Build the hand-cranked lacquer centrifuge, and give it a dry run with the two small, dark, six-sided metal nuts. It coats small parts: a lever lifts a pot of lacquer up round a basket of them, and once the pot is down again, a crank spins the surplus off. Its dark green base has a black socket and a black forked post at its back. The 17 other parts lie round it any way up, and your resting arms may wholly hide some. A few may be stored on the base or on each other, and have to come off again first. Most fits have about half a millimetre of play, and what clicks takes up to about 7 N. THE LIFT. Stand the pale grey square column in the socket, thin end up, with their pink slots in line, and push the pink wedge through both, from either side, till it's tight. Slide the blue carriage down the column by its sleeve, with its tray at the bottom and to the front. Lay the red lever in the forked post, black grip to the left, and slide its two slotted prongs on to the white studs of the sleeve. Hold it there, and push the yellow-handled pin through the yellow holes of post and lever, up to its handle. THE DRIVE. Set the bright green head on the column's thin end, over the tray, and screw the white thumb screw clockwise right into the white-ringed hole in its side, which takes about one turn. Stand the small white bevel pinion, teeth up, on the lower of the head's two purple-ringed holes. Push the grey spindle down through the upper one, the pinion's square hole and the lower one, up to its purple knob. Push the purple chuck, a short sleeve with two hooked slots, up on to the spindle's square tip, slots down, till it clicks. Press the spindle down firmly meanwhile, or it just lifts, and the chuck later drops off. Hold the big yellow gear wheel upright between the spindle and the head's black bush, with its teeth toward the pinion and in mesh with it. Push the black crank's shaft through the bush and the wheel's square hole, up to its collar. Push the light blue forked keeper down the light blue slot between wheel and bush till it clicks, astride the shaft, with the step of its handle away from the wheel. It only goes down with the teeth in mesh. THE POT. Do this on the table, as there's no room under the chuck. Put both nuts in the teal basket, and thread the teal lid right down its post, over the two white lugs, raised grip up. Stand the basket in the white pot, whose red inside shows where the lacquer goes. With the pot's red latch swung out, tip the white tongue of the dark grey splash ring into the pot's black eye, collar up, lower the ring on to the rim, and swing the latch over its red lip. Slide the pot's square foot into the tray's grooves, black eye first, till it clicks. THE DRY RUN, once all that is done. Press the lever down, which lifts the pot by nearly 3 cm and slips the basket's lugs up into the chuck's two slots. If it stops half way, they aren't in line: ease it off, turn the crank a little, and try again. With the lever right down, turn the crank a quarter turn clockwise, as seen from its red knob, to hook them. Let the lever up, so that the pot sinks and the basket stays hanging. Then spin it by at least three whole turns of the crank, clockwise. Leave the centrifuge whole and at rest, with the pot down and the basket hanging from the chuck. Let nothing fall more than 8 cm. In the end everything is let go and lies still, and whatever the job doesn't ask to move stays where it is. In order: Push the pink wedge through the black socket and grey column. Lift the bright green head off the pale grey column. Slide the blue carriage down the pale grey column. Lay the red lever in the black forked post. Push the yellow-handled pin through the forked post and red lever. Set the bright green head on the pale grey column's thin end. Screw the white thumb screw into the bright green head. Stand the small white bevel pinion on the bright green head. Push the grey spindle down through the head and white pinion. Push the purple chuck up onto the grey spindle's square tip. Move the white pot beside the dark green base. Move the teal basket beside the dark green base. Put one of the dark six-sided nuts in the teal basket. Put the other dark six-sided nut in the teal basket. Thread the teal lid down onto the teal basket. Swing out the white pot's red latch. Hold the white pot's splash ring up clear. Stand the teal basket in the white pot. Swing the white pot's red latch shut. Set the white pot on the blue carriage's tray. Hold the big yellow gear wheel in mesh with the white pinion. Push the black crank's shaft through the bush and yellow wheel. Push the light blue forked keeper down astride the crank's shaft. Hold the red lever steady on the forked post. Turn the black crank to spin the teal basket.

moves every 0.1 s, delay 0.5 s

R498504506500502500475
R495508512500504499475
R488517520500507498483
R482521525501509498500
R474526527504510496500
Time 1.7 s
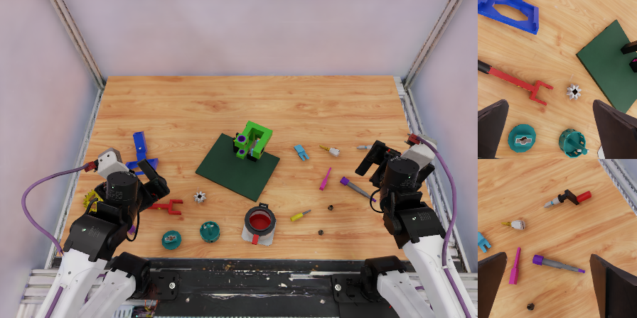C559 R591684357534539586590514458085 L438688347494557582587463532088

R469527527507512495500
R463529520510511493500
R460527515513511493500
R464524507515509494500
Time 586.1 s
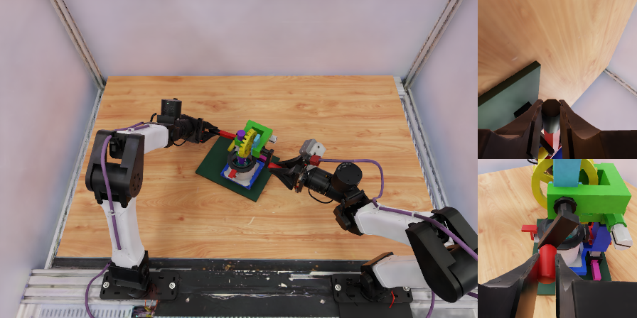C559 R518689360414499551551497586016 L476721414547568556522429567018

L501514495493499498490
L499512496495499500490
L498510496496499502490
L498509497497499502490
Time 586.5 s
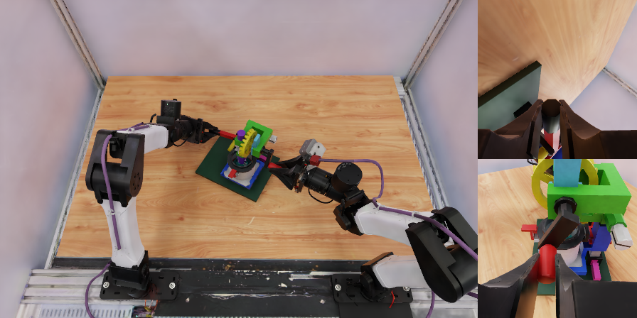C559 R518689360414499551551497586016 L476722413549567555519430569018

L498508497497499502490
R497498496500499500490 L498508497498499502490
R495495493501498501490 L497508497498499502490
R493490491 L498508497497499502490
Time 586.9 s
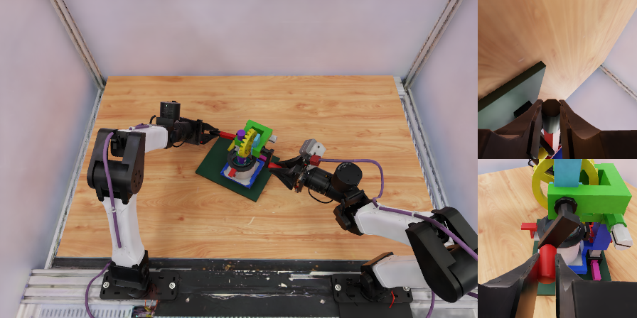C559 R518689361414499551551497586016 L477723413552567553516431571018

R493485489501499501490 L498509497497499503490
R494480489 L498508497498499502490
R495476491502500501490 L498508498498499502490
R497477495 L498508498498499503490
R498476497501501500490 L498508497498499503490
R500477499501500500490 L498508498498499503490
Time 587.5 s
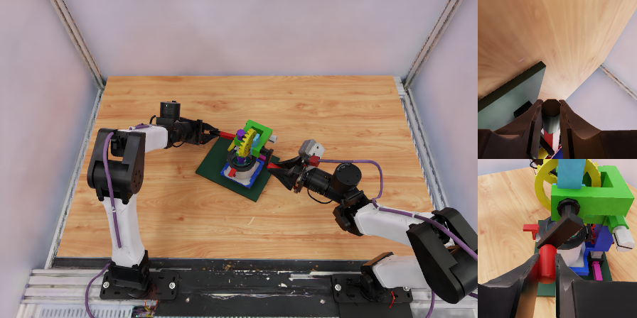C559 R517688359413499550550497586016 L477723413552567553516431571018

R502478501501500500490 L498508497498499503490
R503482502 L498508497498499502490
R504484503 L498508497498499502490
R502487502 L498508497498499503490
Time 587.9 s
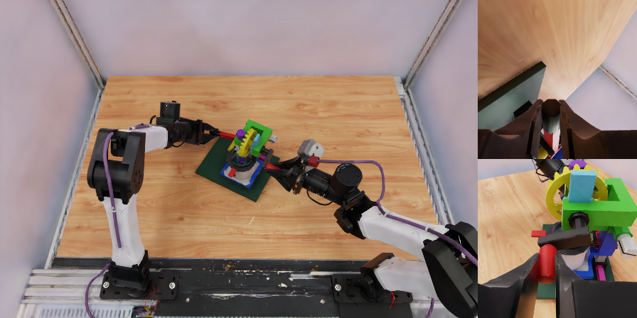C559 R516684357414500550550498586016 L477723413552567553516431571018

R502488502 L498508498498499503490
R502488501 L498508498498499503490
R502488501 L498507498498499503490
R502488501 L498508498498499502490
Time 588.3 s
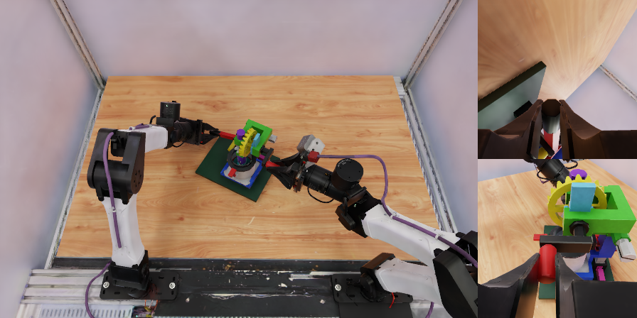C559 R516681357414502550550498587016 L477723413552567553516431571018

R502488501 L498508497498499502490
R502489501 L498508498498499503490
R502491501 L498508498498499503490
R501491501 L498508498498499503490
R501492501 L498508497498499503490
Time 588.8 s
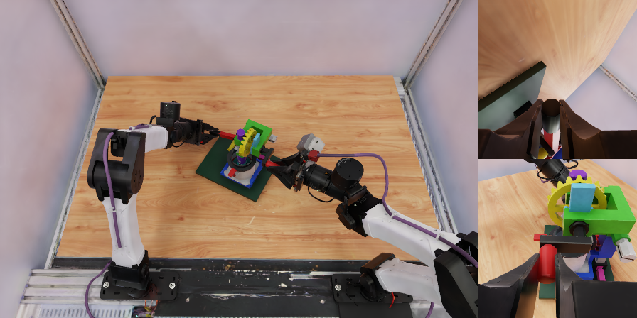C559 R516681357413502550550499587016 L477723413552567553516431571018

R500492501 L498507497498499503490
R500494501 L498507497498499502490
R499497501 L498507497498499502490
L498507497498500502490
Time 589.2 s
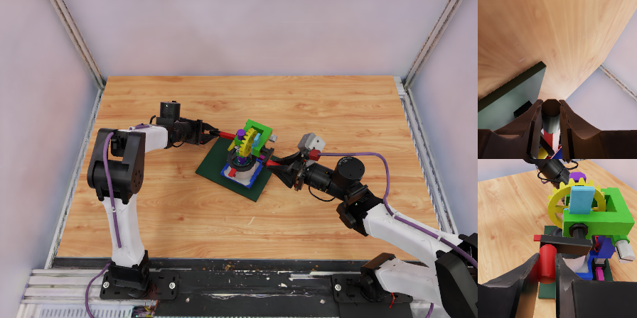C559 R516680357413502549549498587016 L477723413552567553516431571018

L498507497498500502490
L498507497
L499499500502500505490
L500491503506500508490
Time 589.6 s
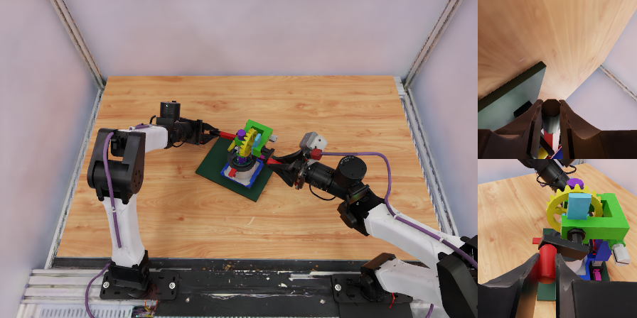C559 R517678357413500550550497587016 L477723413552567553516431571018

L499488503507500511490
L498485503509500514490
L498483504510500516490
L498480504512501517490
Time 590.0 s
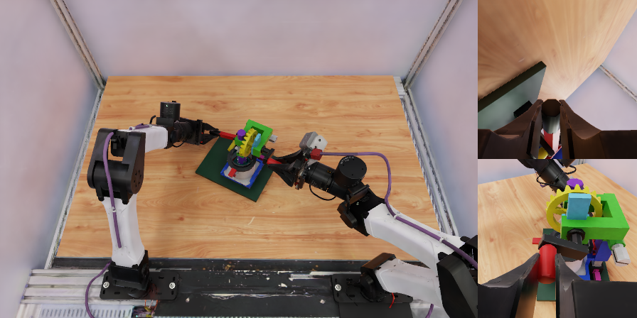C559 R517678357413500550550497587016 L477723413552567553516431571018

L498477504513502518490
L497475504514504519490
L498474504514504519490
R500502500 L498474504514505519490
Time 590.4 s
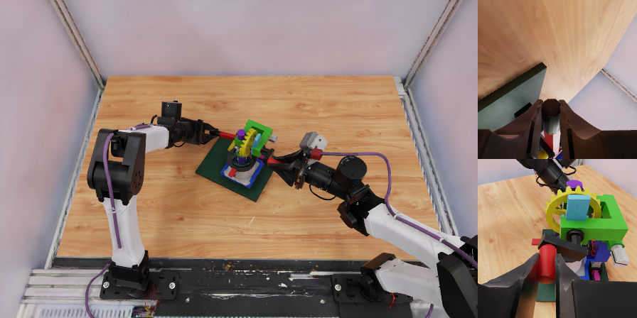C559 R517678357413499550550497587016 L476723413546570555518432571018

R500502500 L499473503514505519490
R500502500 L499473503514505519490
R500503499 L500473503514505519490
R500504499 L500473502514506518490
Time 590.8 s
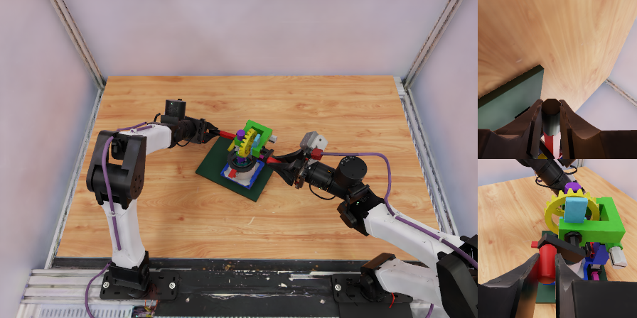C559 R517677358413499550550496586016 L476721414538571559524431568018

R500504499 L501473502513506518490
R501503500 L502474501513506518490
R501503500 L502477501511506515490
R501503499 L502480500509506512490
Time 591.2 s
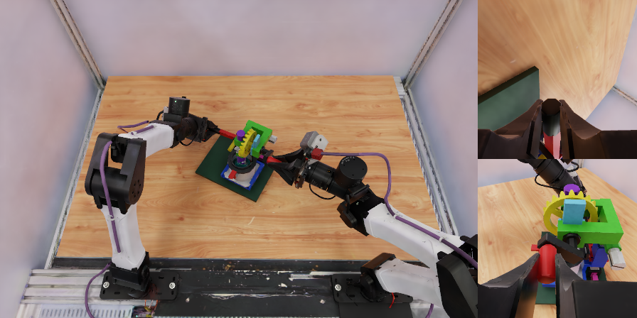C559 R516677358414498550550496586016 L475718414529572563532430564018

R500503499 L502483500507506509490
R500503499 L502484500506506508490
R500503499 L502484500506506508490
R500503499 L502484500507506508490
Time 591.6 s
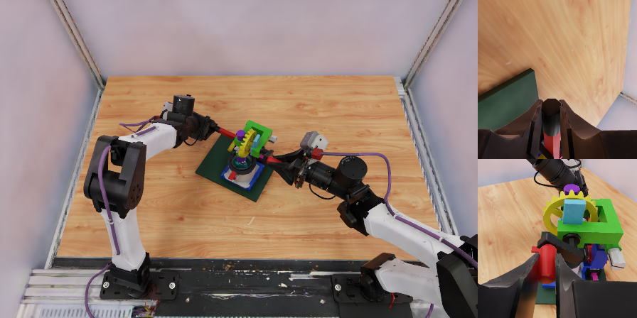C559 R516677358414498550550496586016 L475715414521571568539430560018

R500503499 L502486500506506507490
R500503499 L501488500505506505490
R500503499 L501491500503505503490
R500503499 L500493500502504501490
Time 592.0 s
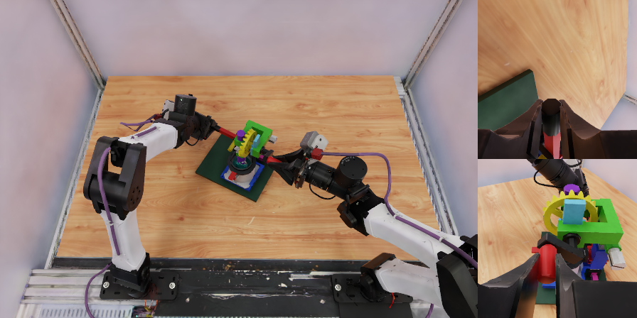C559 R516677358414498550550496586016 L475714414520570568541431559018

R501503500 L500495500501503500490
R501503500 L500496500
R501502500 L500497500
R500502499
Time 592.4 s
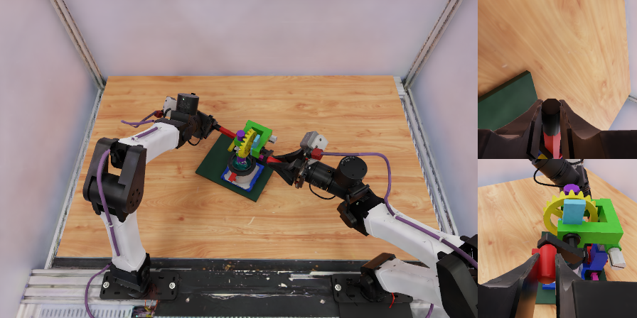C559 R516677358413498550550496586016 L475712414517569571547431555018

L501498499
L502498499
L502498499
L502498500
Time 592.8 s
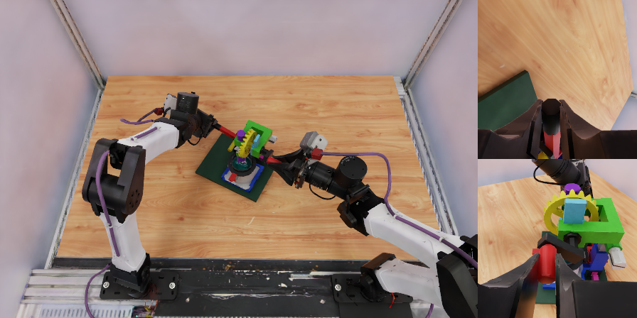C559 R516677358413499550550496587016 L476711414518568571549431554018

L502498500
L502498500
L501498500
hold
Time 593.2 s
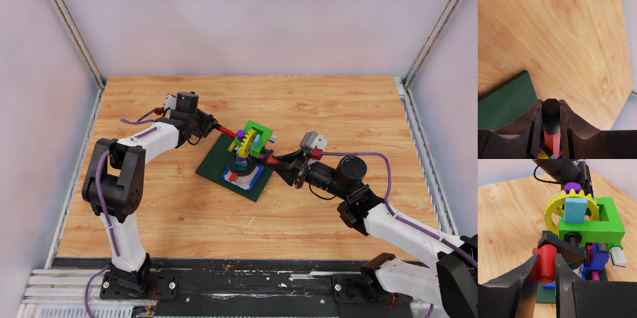C559 R516677357413499550550497587016 L476711414519568571549431554018

hold
hold
hold
L499500503501499501516
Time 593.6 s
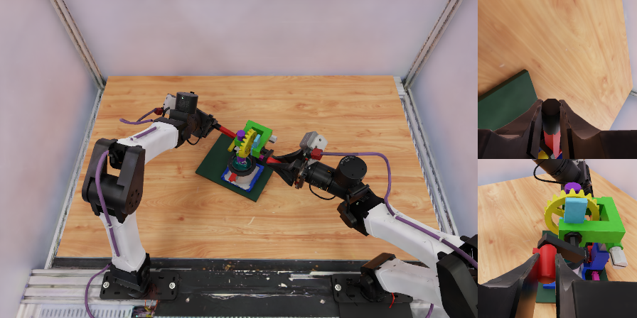C559 R516677357413499550550497587016 L476711414519568571549431554018

L498501505501498501516
L498501505501498501514
L497496512504496500500
L497495513504495500500
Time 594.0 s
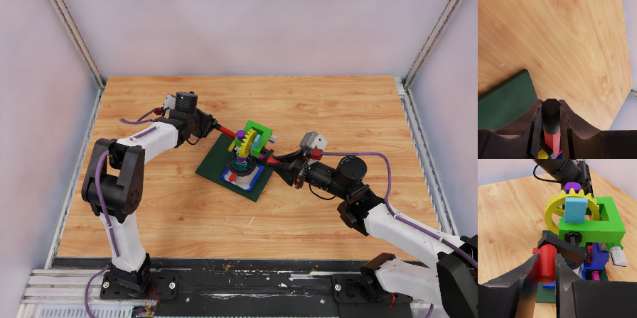C559 R516677357413499550550497587016 L476711414520568570549431554018

L497495513504495500500
L497495513505495500500
L496496513505494500500
L497496513505495500500
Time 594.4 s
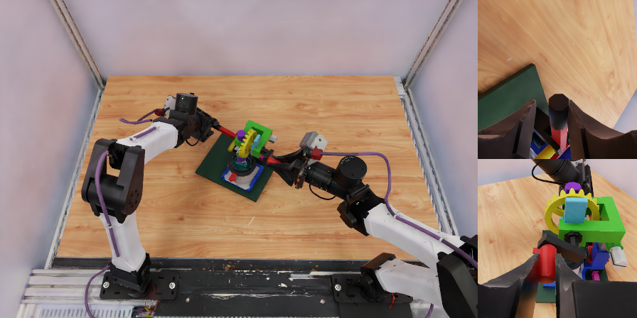C559 R516677357413499550550497587016 L476713412521571567551434554033

L497496513505495499500
L498496512505495499500
L499496510504496499500
L500499507502498499500
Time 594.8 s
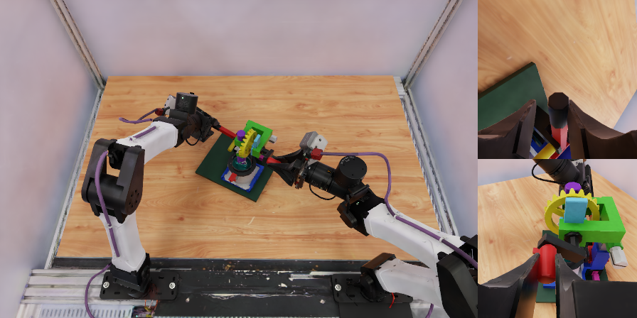C559 R516677357413499550550497587016 L476713412521571567552434555033

L500502503
L501503501
L501502500
hold
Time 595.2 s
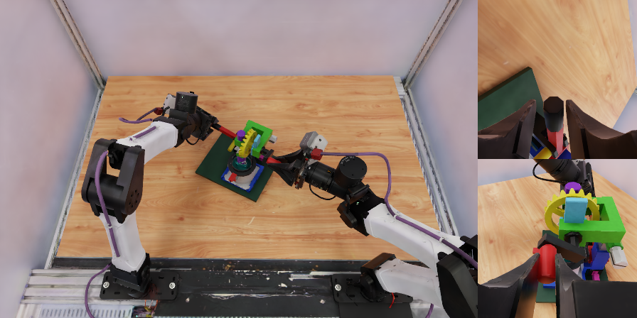C559 R517677357413499550550497587016 L475711414518568571549431554033

hold
hold
L500501498
L500501498
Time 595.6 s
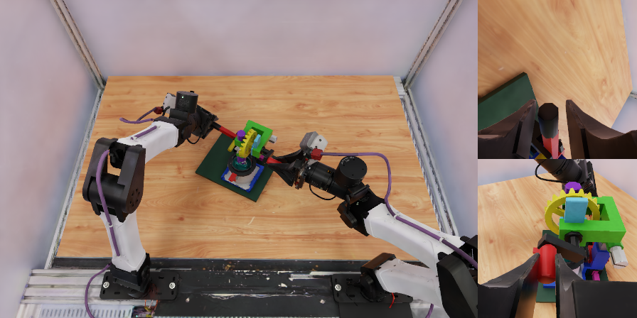C559 R517677357413499550550497587016 L475711415518568571549431554033

R501491504501501501490 L500501498
R503482507504503502490 L501501498
R505480510503503502490 L501501498
R506478513503502502490 L500501498
R508479517502502501490 L500501498
R509483520 L500501498
R510488522500501500490 L500501498
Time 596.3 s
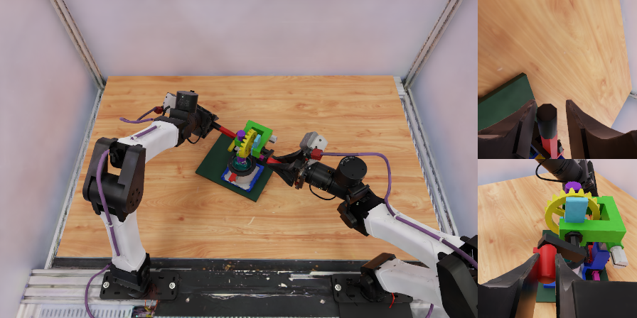C559 R517677357413499550550497587016 L475711416518568571549431554033

R510493522499501499490
R510499522
R509505521497501499490
R509510519497500499490
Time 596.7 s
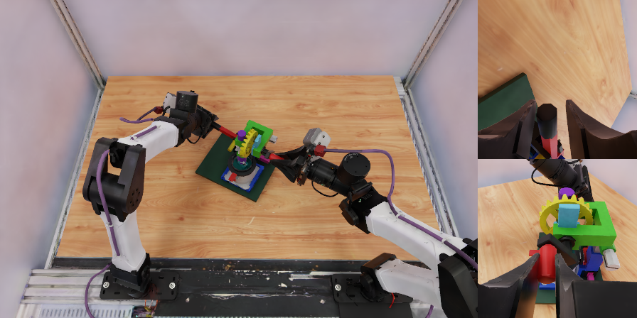C559 R519674361414498551551496586016 L475711415518568571549431554033

R508514518496500499490
R506518515495499499490
R505521512495499499490
R503523509495498499490
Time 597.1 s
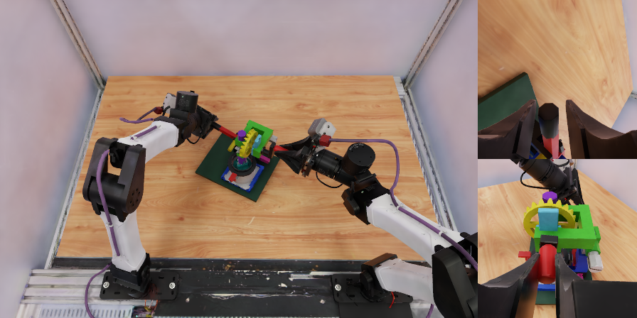C559 R522674365414498551551496586016 L475711415518568571549431554033

R502524506495498499490
R499525501496498500490
R497526498496498500490
R496525495497498500490
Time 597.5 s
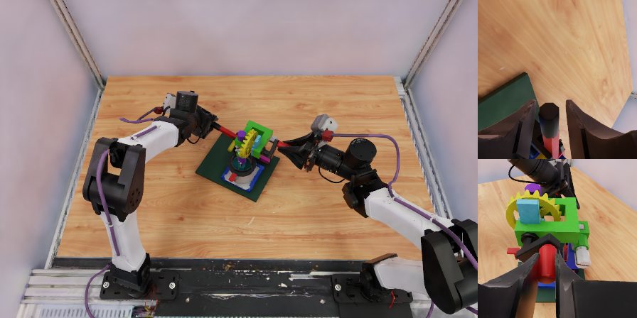C559 R524678370414500551551497586016 L475712415518568571549431554033

R495523493497498500490
R494521491
R492520489498499500490
R490517487
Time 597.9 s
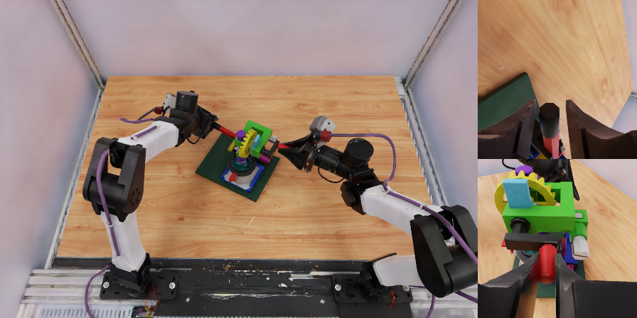C559 R524684371413501550550498587016 L475712415518568571549431554033

R489514486498499501490
R489509486
R489506486499500501490
R489502486
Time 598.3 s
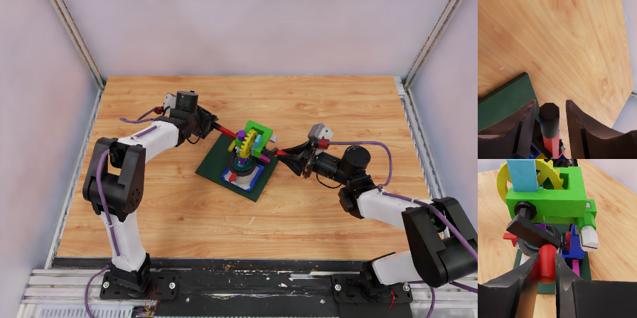C559 R523688368413500549549498587016 L475712415518568571549431554033

R488498484499500501490
R489493484
R489488485500500501490
R491484488500500501490
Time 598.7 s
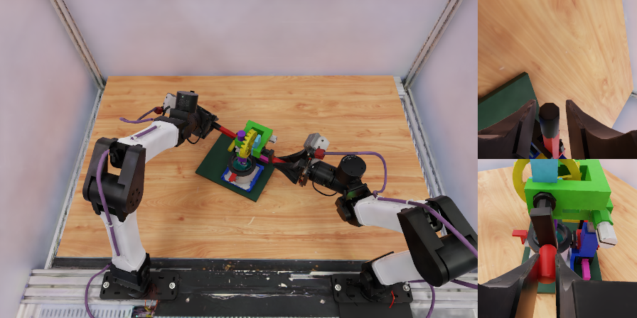C559 R521690364413499549549496587016 L475712415518568571549431554033

R491480490501501502490
R493477493
R494473495502501502490
R497471500502502502490
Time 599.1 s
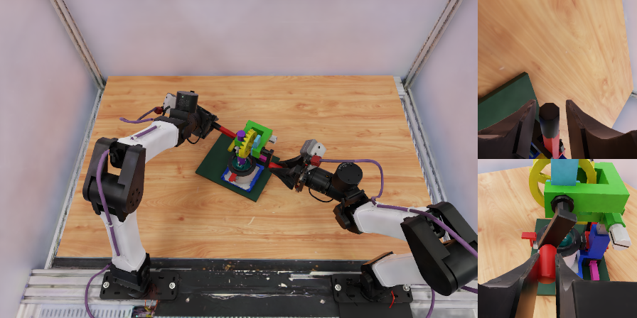C559 R518689359413499549549496587016 L475712415518568571549431554033

R498469503502502502490
R500469506
R501469508
R503470511502502501490
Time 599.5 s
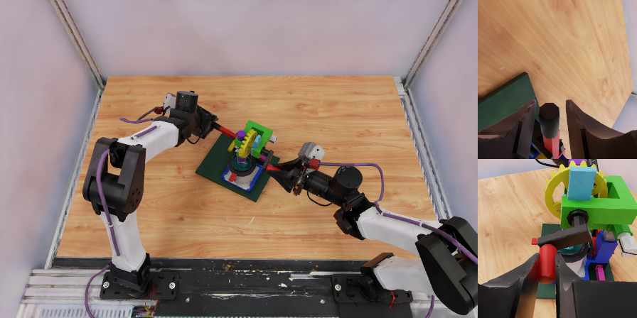C559 R516684356413497550550496587016 L475712415518568571549431554033

R504471513
R507475516501501500490
R508478518
R508484518500500500490
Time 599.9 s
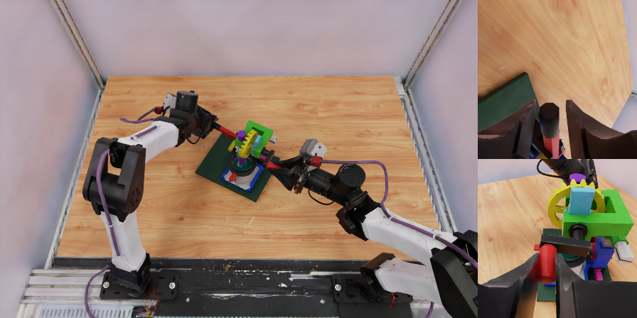C559 R516680356414497550550496586016 L475712415518568571549431554033

R507490517499500499490
R506494516499499499490
R505498515
R504500513499498500490
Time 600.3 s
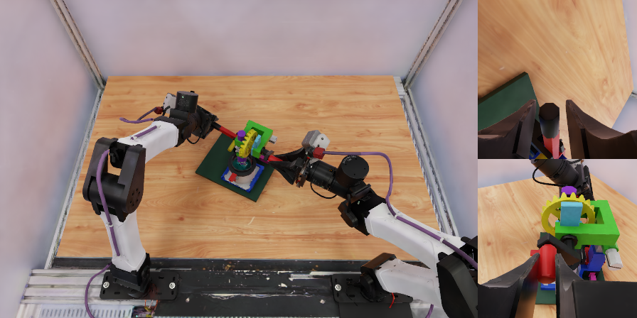C559 R519675360414498551551496586016 L475712415518569570549432554033

R503501511498499500490
R501501508
R500500506
R499500506
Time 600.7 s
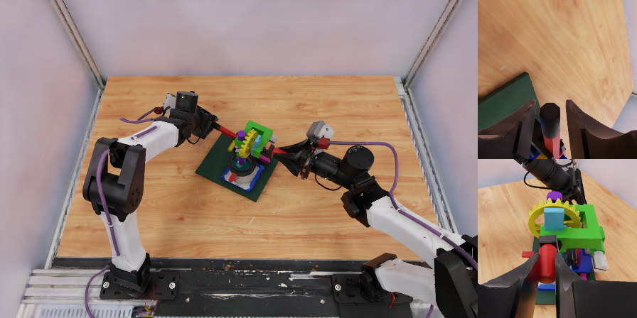C559 R521674363414498550550496586016 L475712415518569570549432554033

R499500505
R499500505
R499500505
R499500504
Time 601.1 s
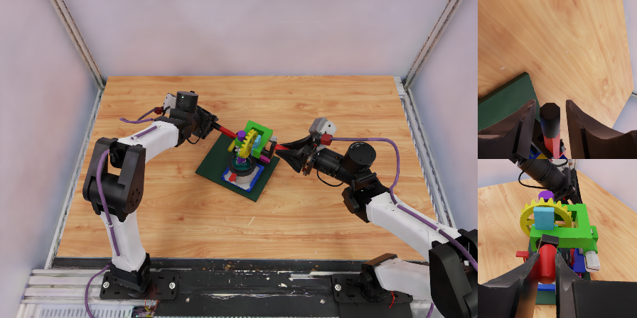C559 R522674365414498550550496586016 L475712415518569570549432554033

R499500502
hold
hold
hold
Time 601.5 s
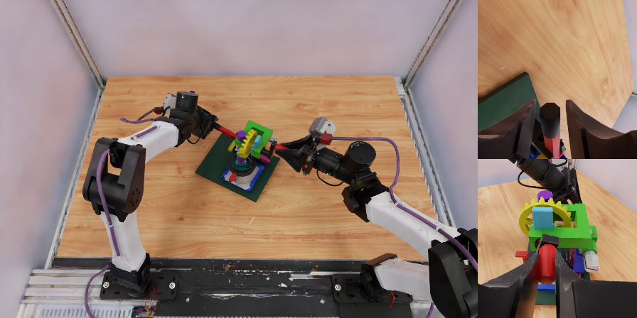C559 R522674366414498550550496586016 L475712415518569570549432554033

hold
R503502504500501499490
R507504509500502499490
R508509511499502499490
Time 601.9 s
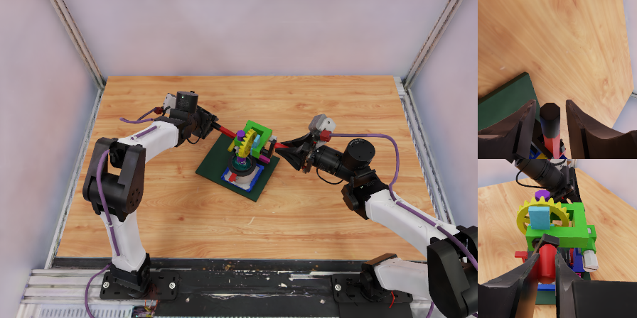C559 R522674366414499550550498586016 L475712415518569570549432554033

R508513512
R507516510499500499490
R506518508
R504520505500499499490
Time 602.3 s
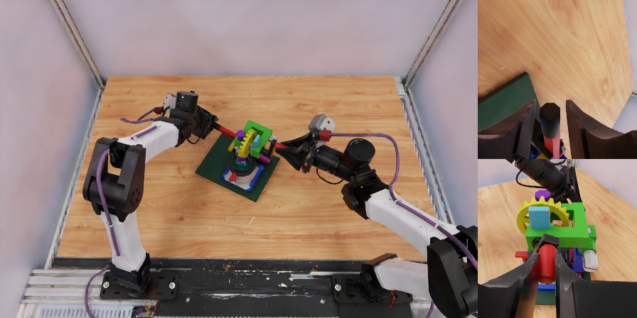C559 R522675367414500551551498586016 L475712415518569570549432554033

R503520502500499500490
R501521497501498500490
R499522494
R497521492
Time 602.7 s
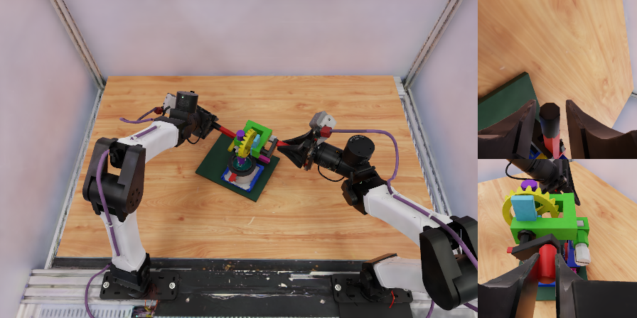C559 R524679371414502551551500586016 L475712415518569571549431554033

R496521490
R496519489502500500490
R494519487
R493515486502501500490
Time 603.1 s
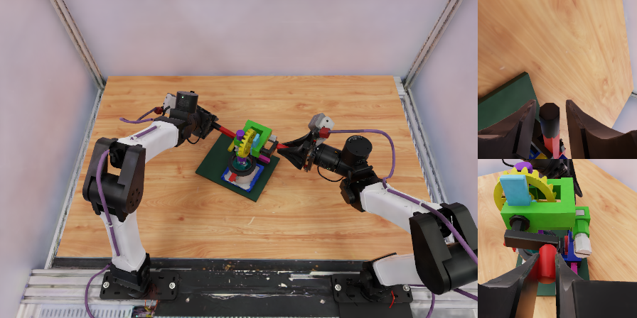C559 R524684371413503549549501587016 L475712415518569571549431554033

R491514484
R490511482502501500490
R489508480
R488503479501500500490
